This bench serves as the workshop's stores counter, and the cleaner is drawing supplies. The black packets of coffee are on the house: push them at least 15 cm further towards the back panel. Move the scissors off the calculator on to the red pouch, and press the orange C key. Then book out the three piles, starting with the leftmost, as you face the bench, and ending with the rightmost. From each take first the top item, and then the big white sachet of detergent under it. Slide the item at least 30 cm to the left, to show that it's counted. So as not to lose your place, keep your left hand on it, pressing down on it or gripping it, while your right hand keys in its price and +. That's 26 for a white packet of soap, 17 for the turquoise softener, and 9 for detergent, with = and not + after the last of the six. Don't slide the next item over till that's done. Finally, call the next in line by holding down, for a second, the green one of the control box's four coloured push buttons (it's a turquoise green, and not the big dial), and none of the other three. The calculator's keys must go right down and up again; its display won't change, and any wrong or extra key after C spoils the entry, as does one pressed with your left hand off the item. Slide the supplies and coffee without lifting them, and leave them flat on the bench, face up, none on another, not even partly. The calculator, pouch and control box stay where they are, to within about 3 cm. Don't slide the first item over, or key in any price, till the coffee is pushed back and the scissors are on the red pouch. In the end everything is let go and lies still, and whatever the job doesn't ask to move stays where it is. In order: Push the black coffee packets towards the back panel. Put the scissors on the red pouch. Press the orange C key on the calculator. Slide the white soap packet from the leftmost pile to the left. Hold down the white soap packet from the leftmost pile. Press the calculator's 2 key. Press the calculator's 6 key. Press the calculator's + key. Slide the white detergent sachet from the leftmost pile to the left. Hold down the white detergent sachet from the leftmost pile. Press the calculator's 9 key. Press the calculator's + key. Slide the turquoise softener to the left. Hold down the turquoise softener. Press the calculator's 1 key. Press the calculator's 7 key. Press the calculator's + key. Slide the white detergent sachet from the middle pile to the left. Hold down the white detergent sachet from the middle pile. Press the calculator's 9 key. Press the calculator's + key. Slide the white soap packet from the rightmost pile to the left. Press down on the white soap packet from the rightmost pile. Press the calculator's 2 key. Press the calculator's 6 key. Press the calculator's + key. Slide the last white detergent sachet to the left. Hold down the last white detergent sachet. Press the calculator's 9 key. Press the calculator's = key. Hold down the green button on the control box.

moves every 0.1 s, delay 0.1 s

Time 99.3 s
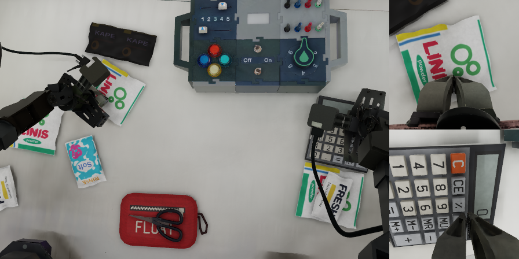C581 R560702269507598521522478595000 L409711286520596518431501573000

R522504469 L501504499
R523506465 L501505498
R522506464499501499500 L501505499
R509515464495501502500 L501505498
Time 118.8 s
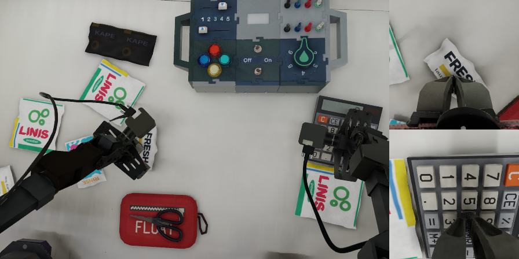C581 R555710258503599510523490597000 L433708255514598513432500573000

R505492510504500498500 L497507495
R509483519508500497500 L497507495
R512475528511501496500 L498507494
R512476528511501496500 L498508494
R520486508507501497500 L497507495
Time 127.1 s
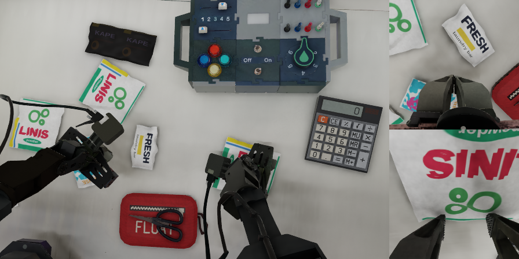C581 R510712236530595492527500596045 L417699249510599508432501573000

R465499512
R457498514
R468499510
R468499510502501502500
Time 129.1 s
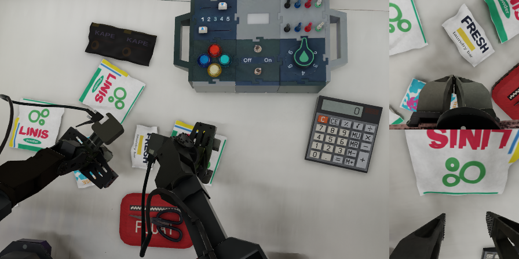C581 R481700247527596495528497596038 L417699249510599508432501573000

R538484522507500504469
R526487517506500504488
R525490517506500504500 L507502499
R529491519506499503500 L513504500500501501500
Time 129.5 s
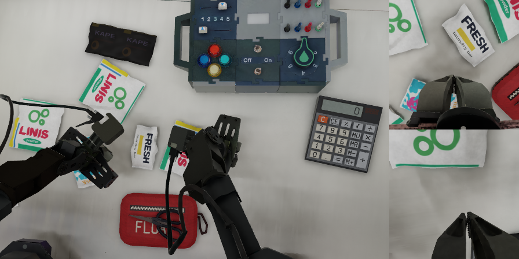C581 R493697251524597499527494596000 L417699249510599508432501573000

R537492522506500504500 L519506499
R529492517505501503500 L517506498
R528491517506501503500 L523505499500502499500
R530491518506500503500 L531504500501501498500
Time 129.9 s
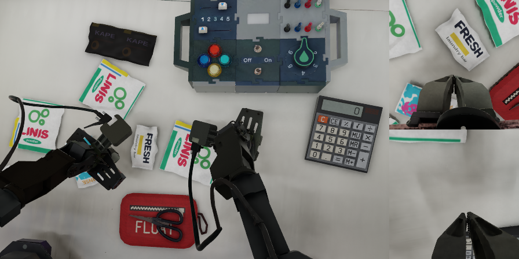C581 R504697255522598502526492596000 L421699249509599508432500574000

R537491522507500504500 L540503501502502498500
R529491518506501503500 L531503500
R528490519506501503500 L531503500501502498500
R529489522507499503500 L535503502502502498500
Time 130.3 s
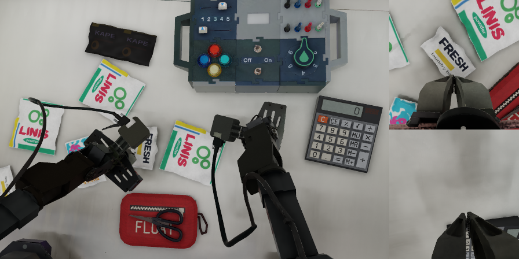C581 R515696259519598506524489596000 L432700248511599509433501575000

R536488525508501503500 L541503501502502497500
R530487523507502502500 L535503499502503498500
R530489524507501503500 L535502500502502498500
R532492524507500503500 L538502501502501498500
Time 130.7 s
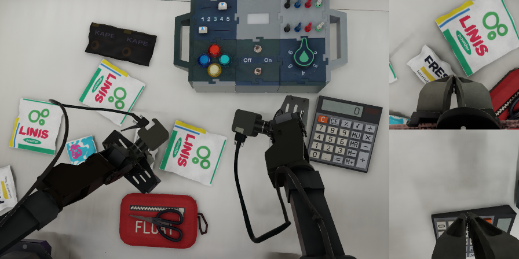C581 R525696263517598510523486596000 L443700248514598511435501576000

R540495525507501503500 L545502500503502497500
R531495519505502502500 L534502499502503498500
R530495519505502502500 L530507500502503498500
R533493521506501502500 L531511501502502498500
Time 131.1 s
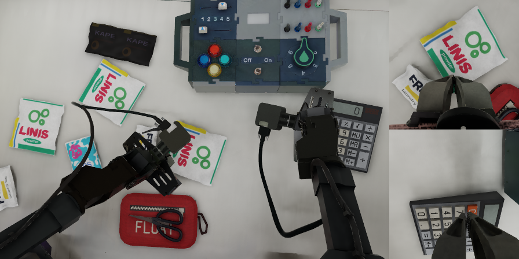C581 R536696268514598514522483596000 L454701248517598513436500577000

R541493523506501503500 L536514501502502497500
R533493518505502502500 L529510498502502498500
R532495516506502502500 L519513499
R529497516506501502500 L512516500
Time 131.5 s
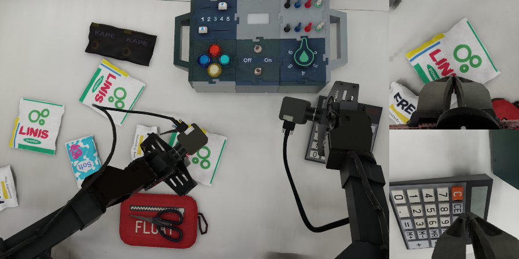C581 R547696271511598517521480596000 L463705248519597515437500578000

R531497515506501502500 L509517500
R529496513505502501500 L509514499
R520499508504502501500 L508511499501501499500
R512502503502502501500 L507507500
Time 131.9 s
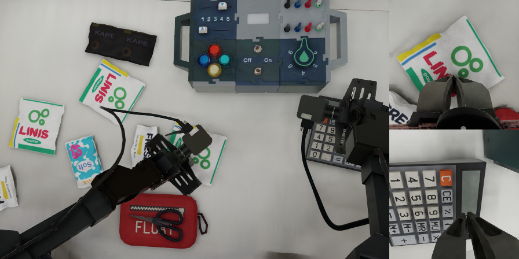C581 R555698273509597521521478595000 L464710248519597515437500578000

R508502501 L507505499
R507501501 L505505498
R507502499 L505506498
R507502498501501501500 L505506498
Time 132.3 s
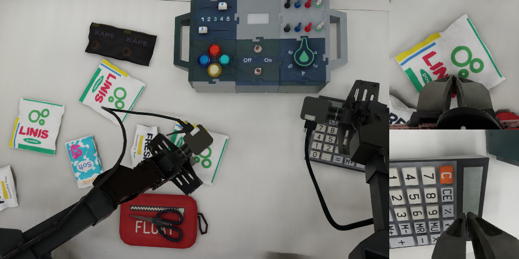C581 R556700273508597521521478595000 L465711248520597516437500578000

R507502498 L504507497
R507502498 L504507497
R506500499 L503507497
R506497501 L502507497
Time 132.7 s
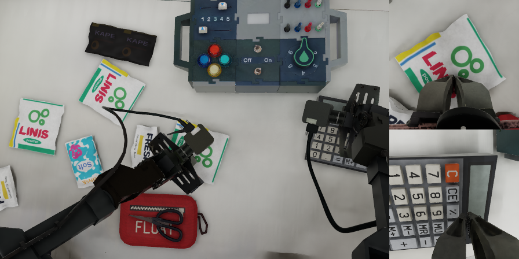C581 R557702271507598520521478595000 L465711249521596517437500578000

R505496502 L502507496
R505497502 L503506496
R505496502 L502507496
R505495502 L502506496
R504496501 L502507495
R503496502 L502507496
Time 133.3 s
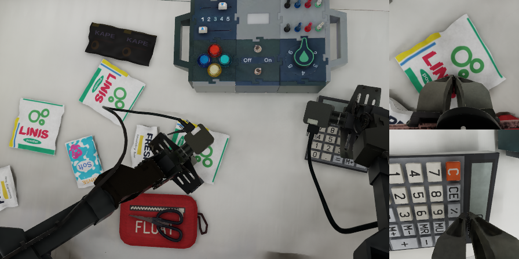C581 R558702271507598521522478595000 L465711249521596517437500578000

R502496503 L502506496
R501496503 L502507496
R501496503 L502507496
R501496502 L502507495
R501497502 L502506495
R500497502 L502507495
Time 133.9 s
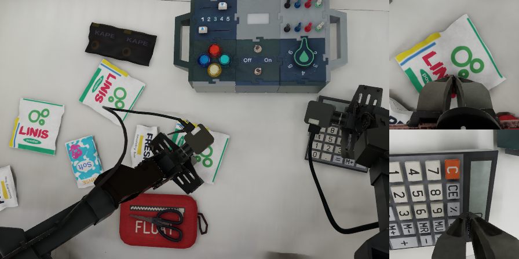C581 R558702271507597521522478595000 L465711249521596517437500578000

R500499502 L502507495
L502507495
L502506496
L502507496
L502507495
L501507496
L501507496
L502507495
L502506496
L502507495
L502507495
L502506496
L502507495
L501507496
R498510488496500502500 L501507496
R497520476491500503500 L502507495
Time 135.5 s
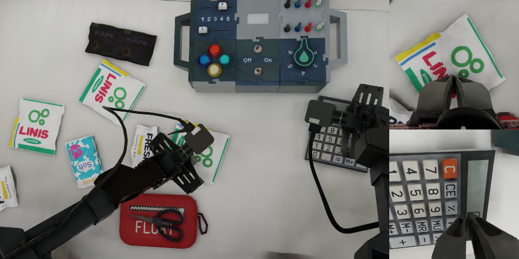C581 R558701272508597522522477595000 L465711249521596517437500578000

R496525470489500504500 L502506495
R492531466488500505500 L501507496
R489533464487500505500 L502507495
R488531466487500505500 L502506495
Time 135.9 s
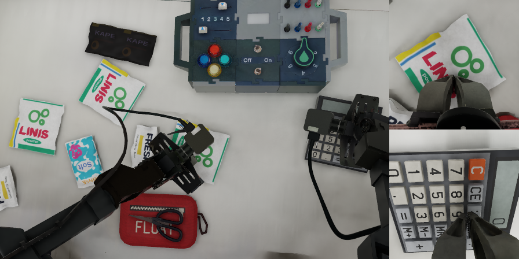C581 R558706266505599514522485596000 L465711249521596517437500578000

R491522476491500503500 L501507496
R492519478492500503500 L502506495
R496508490496500501500 L502507495
R500498500501501500500 L502506495
R503492507503500499500 L502507495
R507483516507500497500 L502507495
R510474525510500496500 L502507495
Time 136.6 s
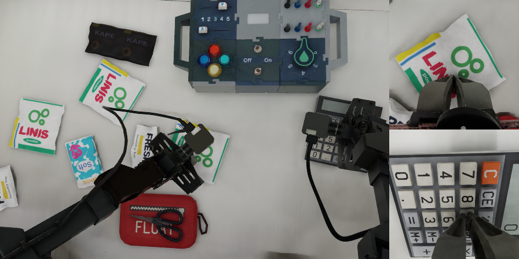C581 R557708264504599512523488597000 L465711249521596517437500578000

R510475525510501496500 L502507495
R501487500507500498500 L502507495
R493497478504500499500 L501507496
R492501474 L501507496
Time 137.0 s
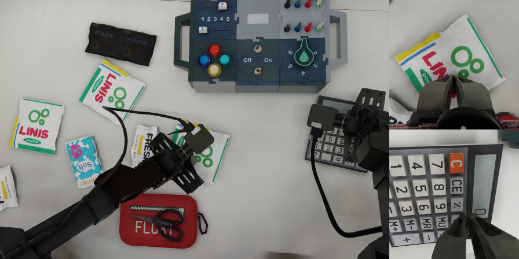C581 R559702268508597522522477595000 L465711249521596517437500578000

R493503472501501500500 L501507496
R492504470501500499500 L501507496
R492513465496500501500 L501507496
R492520463491500503500 L502507495
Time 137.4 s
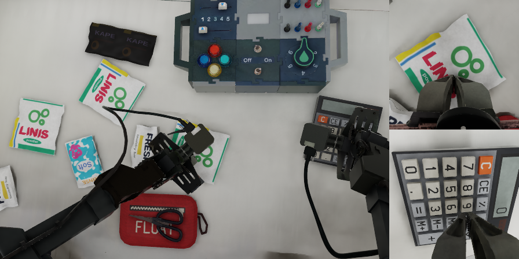C581 R556703260509597524522475594000 L465711249521596517437500578000

R492525461488500505500 L502506496
R489529459486500506500 L502506496
R485532458484500507500 L502507495
R485529461485500506500 L501507496
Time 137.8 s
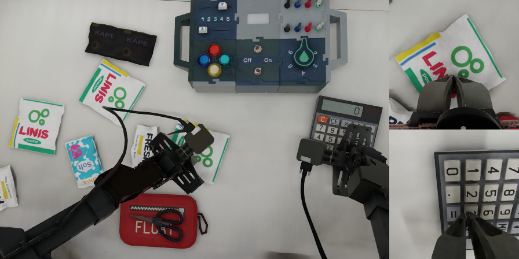C581 R553709249504599513523486596000 L465711249521596517437500578000

R488520472490500504500 L502507495
R491515478493500503500 L502507495
R496506489497500501500 L502507495
R501497500501500499500 L501507496
